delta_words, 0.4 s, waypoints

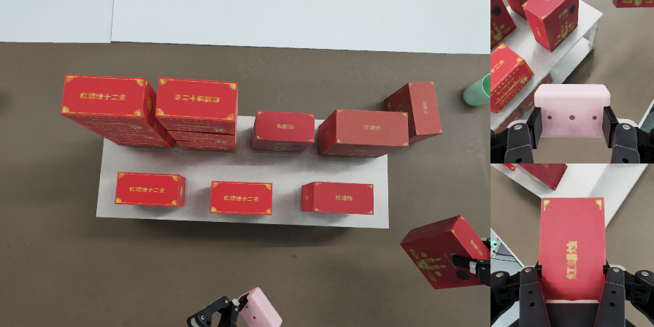R 428 597 -85, -64 76 13, 71 51 49, 53. L 30 500 -163, 49 79 37, 60 0 -80, 54. Camera 876, 3 99 14, 100 -3 0

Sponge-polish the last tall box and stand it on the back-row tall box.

R left 179 up 73 near 12 tipnear 8 tipleft 13 close 39 L right 1 down 6 away 7 tipaway 0 close 40
